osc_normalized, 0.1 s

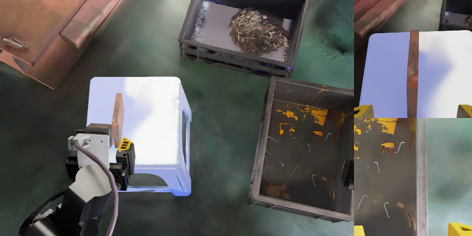R 204 -393 210, 54 -5 -84, -17 -98 -5, 56. L 223 159 368, 88 -7 -48, -7 -100 3, 56. Camera 9 5 1102, 34 3 -94, 1 -100 -3

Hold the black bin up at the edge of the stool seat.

[0.001, -0.001, -0.002, 0.004, -0.007, 0.002, -0.19, 0.000, 0.000, 0.000, 0.000, 0.000, 0.000, -0.19]
